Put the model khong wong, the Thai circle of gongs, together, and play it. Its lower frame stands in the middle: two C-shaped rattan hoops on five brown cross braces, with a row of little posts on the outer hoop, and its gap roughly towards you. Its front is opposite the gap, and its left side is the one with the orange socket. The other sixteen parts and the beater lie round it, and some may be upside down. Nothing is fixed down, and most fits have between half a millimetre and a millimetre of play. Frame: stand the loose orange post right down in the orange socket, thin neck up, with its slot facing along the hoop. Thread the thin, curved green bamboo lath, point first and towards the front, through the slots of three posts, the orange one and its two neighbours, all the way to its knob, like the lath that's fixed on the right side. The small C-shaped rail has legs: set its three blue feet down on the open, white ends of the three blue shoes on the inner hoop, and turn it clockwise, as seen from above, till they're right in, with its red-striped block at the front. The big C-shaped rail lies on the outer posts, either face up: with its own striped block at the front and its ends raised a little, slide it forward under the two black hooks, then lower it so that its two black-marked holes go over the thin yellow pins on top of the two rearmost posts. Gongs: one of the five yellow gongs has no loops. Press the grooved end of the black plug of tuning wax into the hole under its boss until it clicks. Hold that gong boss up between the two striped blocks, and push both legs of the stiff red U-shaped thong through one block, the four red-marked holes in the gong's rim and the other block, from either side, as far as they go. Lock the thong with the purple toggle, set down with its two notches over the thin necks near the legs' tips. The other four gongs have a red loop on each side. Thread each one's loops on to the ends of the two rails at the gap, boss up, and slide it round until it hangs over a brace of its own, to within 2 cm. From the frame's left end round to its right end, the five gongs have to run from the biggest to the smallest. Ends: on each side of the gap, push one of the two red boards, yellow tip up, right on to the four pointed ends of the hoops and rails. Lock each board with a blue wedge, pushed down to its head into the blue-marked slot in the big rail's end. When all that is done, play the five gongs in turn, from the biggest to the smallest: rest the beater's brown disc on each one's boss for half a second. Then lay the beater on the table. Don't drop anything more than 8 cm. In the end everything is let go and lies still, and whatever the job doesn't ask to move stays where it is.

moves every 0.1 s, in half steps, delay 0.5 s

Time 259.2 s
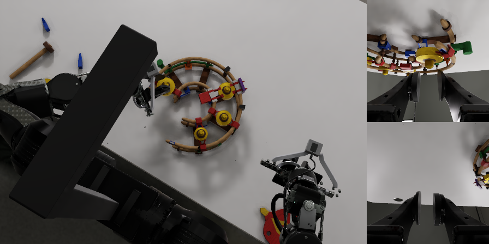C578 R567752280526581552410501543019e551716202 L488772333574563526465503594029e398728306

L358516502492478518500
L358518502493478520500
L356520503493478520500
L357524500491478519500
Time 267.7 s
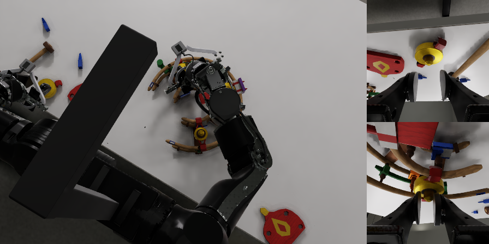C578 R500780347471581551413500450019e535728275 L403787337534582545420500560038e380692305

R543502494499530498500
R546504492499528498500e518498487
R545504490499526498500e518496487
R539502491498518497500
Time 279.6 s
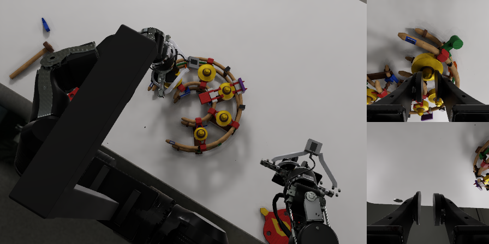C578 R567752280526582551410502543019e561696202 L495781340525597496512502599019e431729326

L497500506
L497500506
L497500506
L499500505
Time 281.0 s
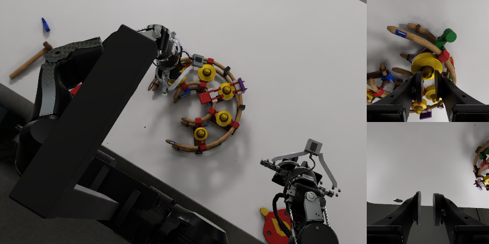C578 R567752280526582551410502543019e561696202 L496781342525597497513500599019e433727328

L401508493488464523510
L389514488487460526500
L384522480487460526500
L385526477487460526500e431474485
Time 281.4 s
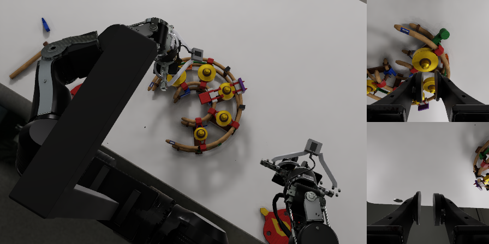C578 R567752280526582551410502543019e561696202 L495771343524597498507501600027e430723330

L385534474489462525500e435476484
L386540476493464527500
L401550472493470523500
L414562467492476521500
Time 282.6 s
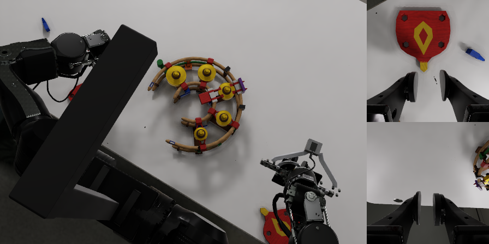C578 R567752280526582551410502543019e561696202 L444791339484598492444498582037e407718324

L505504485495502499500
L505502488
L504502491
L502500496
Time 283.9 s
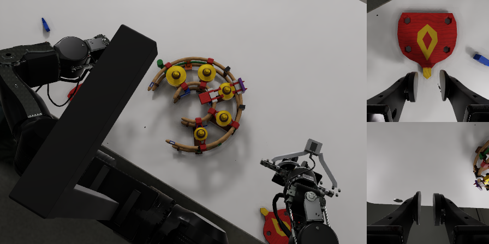C578 R567752280526582551410502543019e561696202 L445794337485598490444500583037e408720323

L500510500e500516488
L499512498
L499510498502500499463
L499510498502500499463
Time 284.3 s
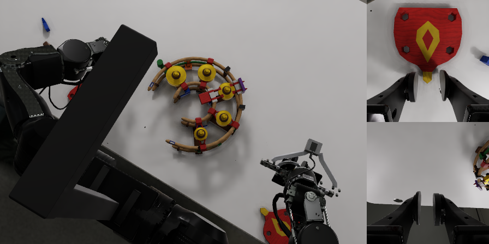C578 R567752280526582551410502543019e561696202 L444799337485598489443500582037e409722322

L499510494499500498478
L499508494500500500485
L497508495500500500485
L499508494500500500485
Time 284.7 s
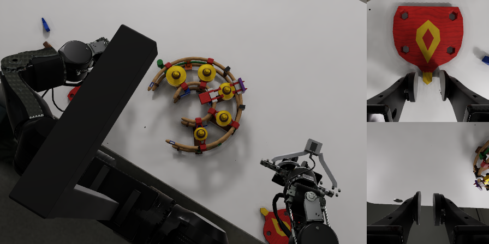C578 R567752280526582551410502543019e561696202 L444799338485598489443500582022e409724321

L499508494
L499508494
L499508494
L499508494
L499508494
L499508494
L499508494
L499508494
L499508494
L497508495
L499508494
L499508494
L497508495
R497498502506498494507 L499492498
R493498504510496489507 L500474500
R482504501517490478500 L499450503
R478506501523484468500 L498432508503498498490
R464512498528474461500 L511418503506504483490
R459516501534468455500 L519412493507512473490
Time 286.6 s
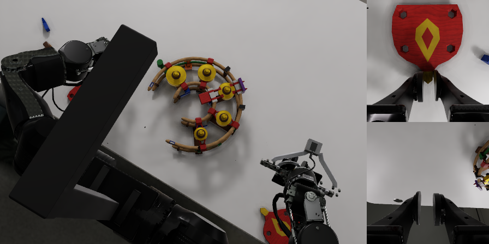C578 R567751281527580554410502543022e561696202 L445799338485598489443500582016e409723322

R451522499532462456500 L527424482509518460490
R447526501531458459500e465546472 L535436477510522450490
R457524502529452458500e468542477 L534452466508524447490
R460524503524450458500 L534464464508524447490
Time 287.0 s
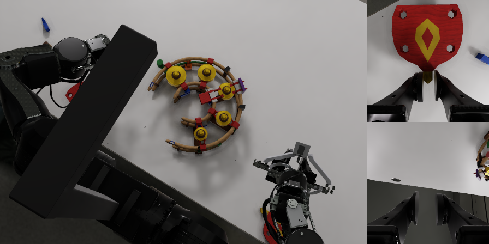C578 R565748285537558572408517534026e559697199 L447788335489599489445504583016e405718321

R466520506520446458500 L535474461508524447490
R464520510516442460500 L537478460507524445490
R470514513512438461500 L539484459505524446490
R471512517510436462500 L539490459505526446490
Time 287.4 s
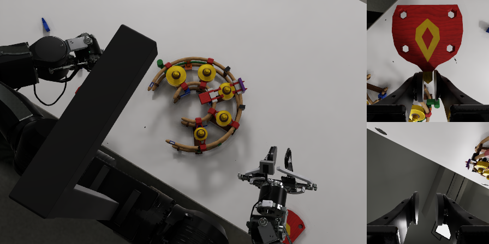C578 R555749288523525594410543510026e555702196 L457775331524597494463515592016e395711318

R474510520504434463500 L543494459507526445490
R474510522499432466500 L544500460507524445490
R476506526494432466500 L548502456503526442490
R477506528491434468500 L547504458503524445490
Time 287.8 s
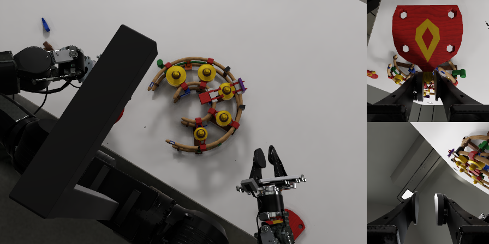C578 R546753289485511598428566481026e554707197 L467769322561579490490520597016e390708314

R475506529485434470500 L546510464504520451490
R473510530480436470500 L544512468503520454490
R474512534475438468500 L539514475501514467490e543546507
R471516533468442470500 L537516483501508478490e542532513
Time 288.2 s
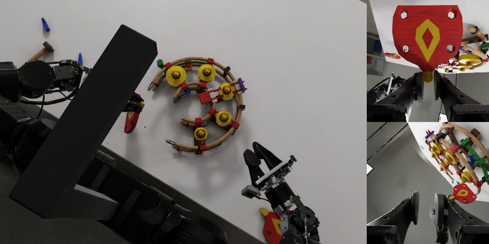C578 R538758290442523578462578449026e557710206 L476767314585549479517512598016e391714311

R469524534467448471500 L533506493503504489490
R468536533464450470500 L528498500
R472552528469462474500e490498622 L516494500
R476564526476474479500e476508602 L508494502
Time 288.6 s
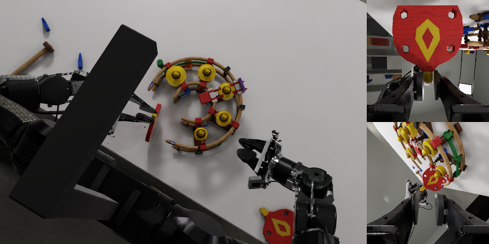C578 R532763291422549538507568427026e562713222 L483770306592522467533502594016e397724309

R481568511486486487500 L504494502
R476564502493494495500 L502496503e504494511
R481546495 L502496503e504494511
R484536488 L500496504
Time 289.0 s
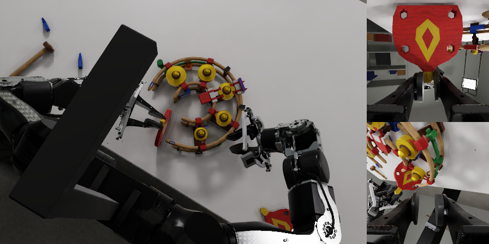C578 R526772295427568498542543420026e562715243 L488771305592519466535500594016e401728311

R492518493498500501474 L501496506
R496510493498500501474 L500498504
R499506494500500500488
R498506497500500500492
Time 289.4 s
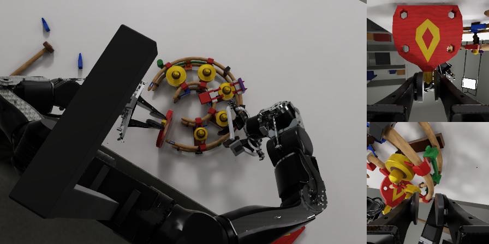C578 R523783297432572489550535421026e559717254 L488771305592519465535500594016e402728311

R500506496500500500492
R500506496500502500492
R500506496
R500508496
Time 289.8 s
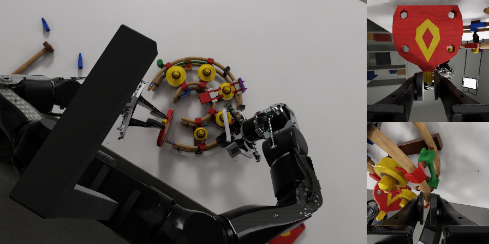C578 R523785297432572488550534421010e557719254 L489770306592518466535499594016e402728312

R499508498e493512495
R499508498e494512497
R498506497
R498506497
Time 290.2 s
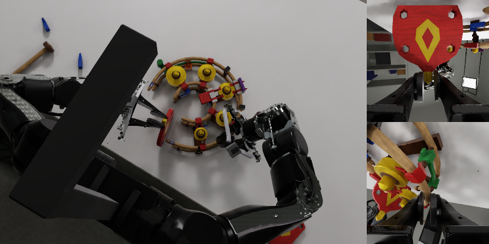C578 R523785297432572489550535421010e557719254 L488770306592518466535500594016e402727312

R498508497
R498506497
R498506497
R498506497
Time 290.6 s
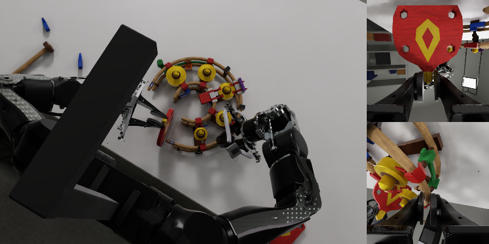C578 R523785297431572489550536421010e557720253 L488770306592518466535500594016e402727312

R498506497
R498506497
R498506497
R498506497
R498506497
R498506497 L499502498499500498490
R498508497 L498506497498500497490
R498506497 L501506495
R498506497 L503506494
R498506497 L507504492
R498508497 L509506492
R498506497 L509506492
R498506497 L510506494
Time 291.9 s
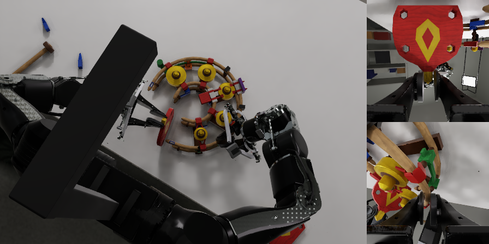C578 R523785297431572489550536421010e557720253 L488770306593517466534499594016e402728312

R498506497 L510504494
R498508497 L510504494
R498508497 L512500493
R498506497 L515498494
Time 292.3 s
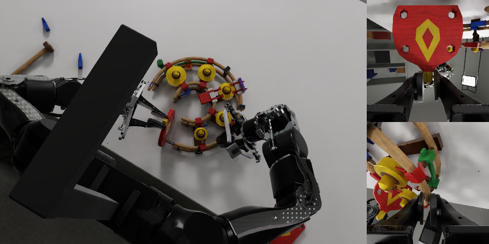C578 R523785297431572489550536421010e557720253 L489771305593516466534500594016e403728312

R498506497 L518496494
R498506497 L521494492
R498508497 L517494493
R498506497 L509496495
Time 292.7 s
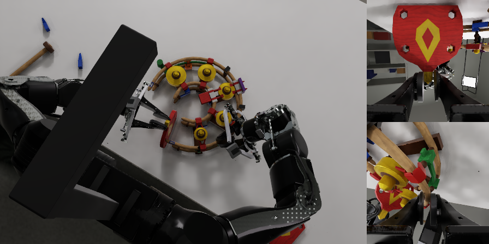C578 R523785297431572489550536421010e557720253 L491772305592517466535500594016e404729312

R498506497 L505498497
R498506497 L505498497
R498506497 L503498498
R498508497 L503498498
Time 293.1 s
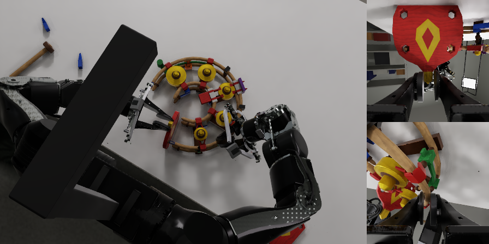C578 R523785297431572489550536421010e557720253 L493772304592518466534500594016e405730311

R498506497 L503498498
R498506497
R498506497
R498506497
R498506497
R498506497
R498506497
R498506497 L502500499501500497490
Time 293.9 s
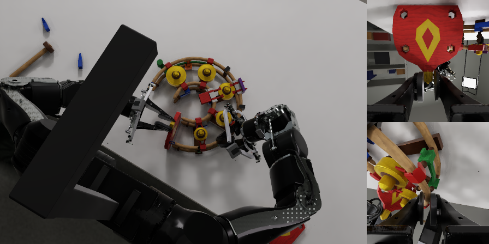C578 R523785297431572489550536421010e557720253 L493772304592518466534500594016e406731311

R498506497 L502500496500502496490
R498506497 L509500495
R498506497 L512500493498500497490
R498506497 L517500493
R498506497 L518498492
R498506497 L517498493
R498506497 L515498494
R498506497 L509498495
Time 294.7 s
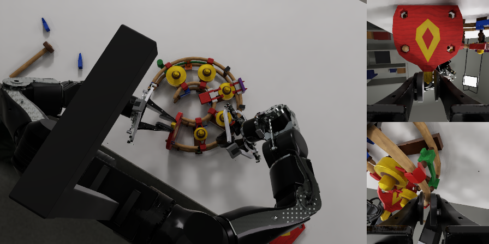C578 R523785297431572489550536421010e557720253 L495772303593516466535499594016e407732311

R498508497 L505498497
R498506497 L503498498
R496506498 L503498498
R498506497 L503498498
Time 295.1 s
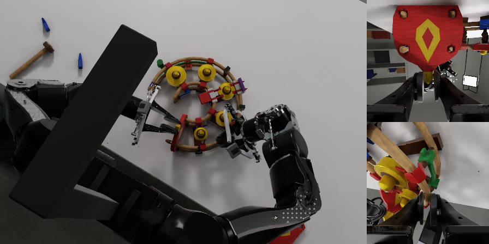C578 R523785297431572489550536421010e557720253 L498772302593515466535499594016e408733311

R498506497 L503498498
R498506497 L503498498
R499506498
R498506497
R498506497
R498506497
R498506497
R498506497
R498506497 L500498500499500498520
R499506498 L500498500499500498520
R498508497 L497504499501500502515
R498506497 L493510504
R498506497 L492508502
R498506497 L497506502
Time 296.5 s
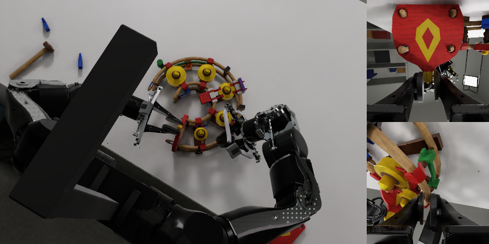C578 R523785297431572489550536421010e557720253 L499771302593513466535499594019e409733311

R498506497 L497504502
R498506497 L487494505
R498508497 L479486508
R499504498 L468468512
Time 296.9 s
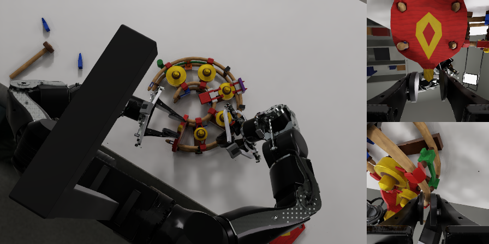C578 R523785297431572489550536421010e557720253 L499770301593512465535500594035e409734311

R500500500500500500492 L461450516503500501500
R500500500500500500518 L465444523521500485500
R500500500500500500518 L475444529537500472500
R503486501500500500512 L481458532550500462500
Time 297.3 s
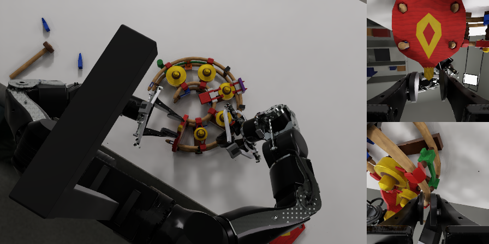C578 R523785297431572489550536421010e557720253 L497770302593513465535499594035e407731311

R509470504 L482472536557500455500
R521460500507508500512 L483486535554500457500
R538456494515518498512 L487494533548500463500
R552472479523540496507 L492496526537500469500
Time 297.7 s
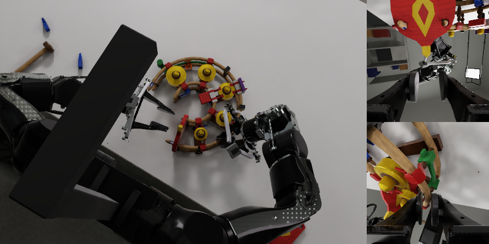C578 R523785297431572490549536421025e557720253 L492759306594508466535483592035e401726312

R557492460526558494500 L495498519529500474500
R558504441518568492500 L498498513519500482500
R555508435510570489500 L501500509512500488500
R551510436500570488500e494464390 L503498505506500494500
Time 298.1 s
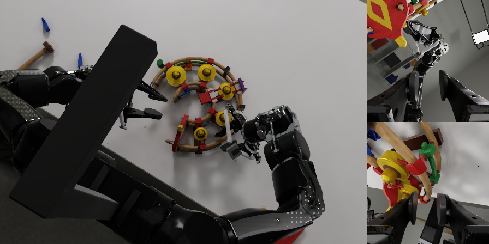C578 R525780297431573496546539420037e559719246 L488754312593492465523440576035e401726312

R548512435491570489500e495458415 L504498502
R549510437479566484500
R544508444475564485500
R541506451470558485500
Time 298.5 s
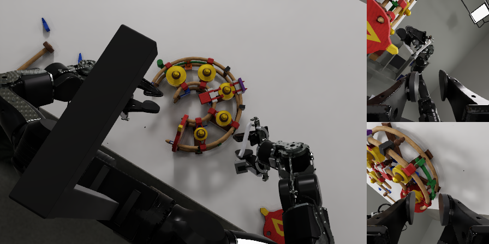C578 R537778292445574539511553416038e561716224 L486754315592485463514426566035e403727312

R541510451461556485500e505496504
R541510460454550485500e515504533
R545504469450542483500
R545500490456532484500
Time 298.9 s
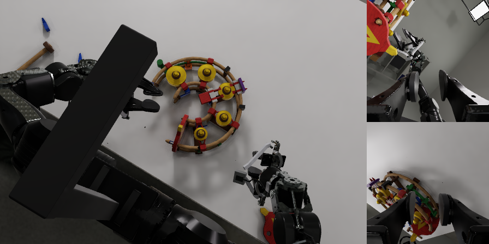C578 R548780282479583551473545415038e559712210 L486754315592485463514426566035e403728312

R538506494459526489500
R530510499467516491500
R526512505475510494500e514500559
R514512508485506497500e516492546
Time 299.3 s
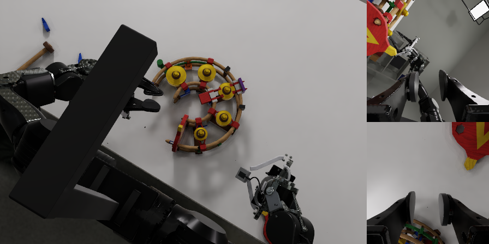C578 R557784269505598521445520419038e559713212 L487754315592485463514426566035e403728312

R514508513494504497500
R509500516
R503498512
R501498509
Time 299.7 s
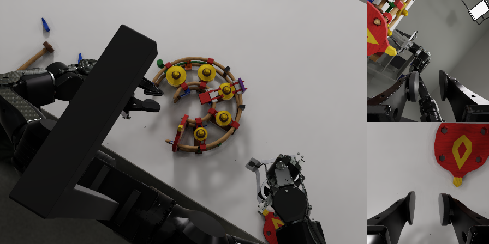C578 R562787264512599492434502425038e560717222 L487754315592484463514426566035e403728312

R501498509
R501498509
R501498506
R500498504
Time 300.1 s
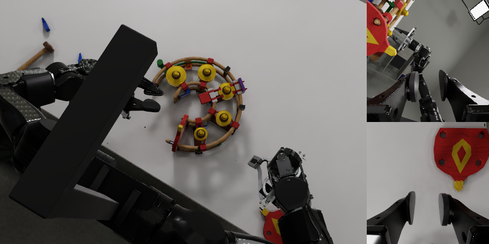C578 R564788265513598488433500426038e562716226 L487754315592484463514426566035e403728312

hold
hold
hold
hold
R494504490
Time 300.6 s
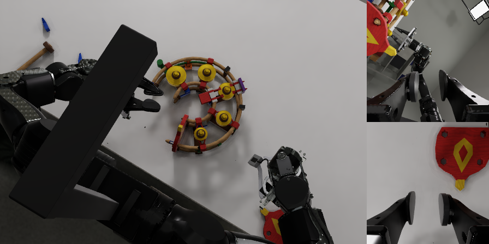C578 R564788265514598488433501426038e562716227 L487754315592484463514426566035e403728312

R490510478
R476520451
R465528428e502484464
R460534419494500501500e499486463
R467534424493498500500
R481536451
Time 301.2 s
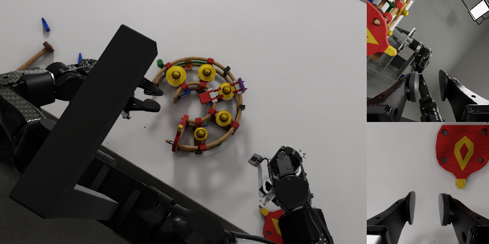C578 R563788266513599490432502426038e562716225 L487754315592484463514426566035e403728312

R488538472
R497530488
R494524494
R495514496
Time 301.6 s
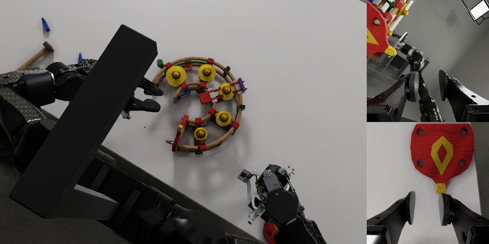C578 R557794254514599490432502427038e561715221 L487754315592484463514426566035e403728312

R497508495
R497508495500500500462
R497508495500500500462
R496504493500502500477
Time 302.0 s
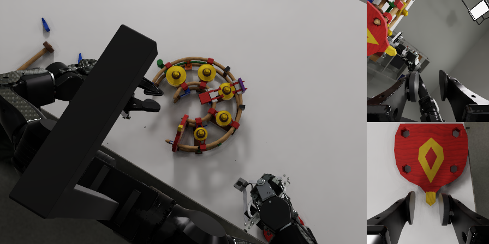C578 R556799251514598489432501426038e560717220 L487754315592484463514426566035e403728312

R497502495500502500485
R497502495500500500485
R497502495500500500485
R497502495
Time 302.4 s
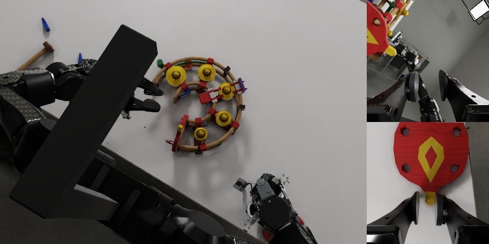C578 R556799251513598489433501426016e560717220 L487754315592484463514426566035e403728312

R497504495
R499504494
R497502495
R497502495
